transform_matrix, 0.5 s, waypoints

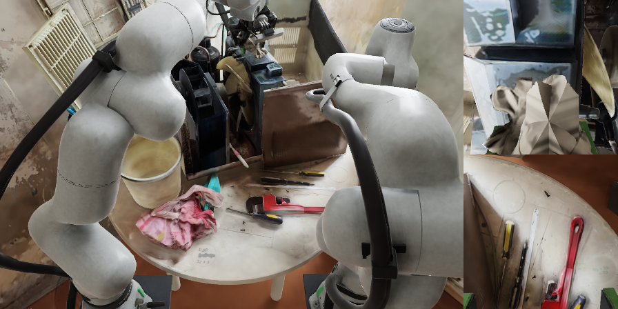R 350 -352 296, 6 -4 -100, -99 -15 -5, 91. L 629 -70 376, 17 -3 -98, -37 92 -10, 57. Camera -373 -1 1083, 64 0 -77, -1 -100 0
right matrix: 0.148 -0.987 0.061 0.350 -0.988 -0.151 -0.040 -0.352 0.049 -0.054 -0.997 0.296; gripper: 0.091
left matrix: -0.912 -0.374 0.170 0.629 -0.385 0.922 -0.035 -0.070 -0.144 -0.097 -0.985 0.376; gripper: 0.057

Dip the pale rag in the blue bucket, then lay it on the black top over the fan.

right matrix: 0.148 -0.987 0.061 0.350 -0.988 -0.151 -0.041 -0.352 0.050 -0.054 -0.997 0.296
left matrix: -0.905 -0.373 0.206 0.640 -0.386 0.922 -0.023 -0.078 -0.182 -0.101 -0.978 0.363; gripper: 0.019
